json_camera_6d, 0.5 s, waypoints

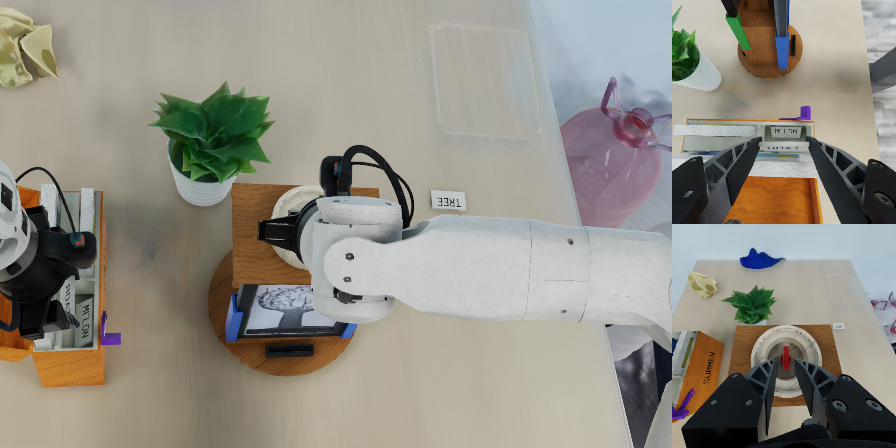R -23 6 1013, -17 -11 98, 98 5 18, 19. L -310 86 1023, 16 42 89, 11 89 -44, 55. Camera 1170, 19 -46 -87
{"right": {"position": [-0.023, 0.006, 1.013], "rotation": [0.067, -0.992, -0.102, 0.983, 0.048, 0.176], "gripper": 0.019}, "left": {"position": [-0.310, 0.086, 1.023], "rotation": [0.980, -0.170, -0.099, 0.111, 0.892, -0.437], "gripper": 0.055}}

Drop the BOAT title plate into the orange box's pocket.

{"right": {"position": [-0.024, 0.006, 1.013], "rotation": [0.067, -0.992, -0.103, 0.983, 0.048, 0.176], "gripper": 0.020}, "left": {"position": [-0.313, 0.094, 1.035], "rotation": [0.980, -0.171, -0.097, 0.112, 0.890, -0.441], "gripper": 0.014}}
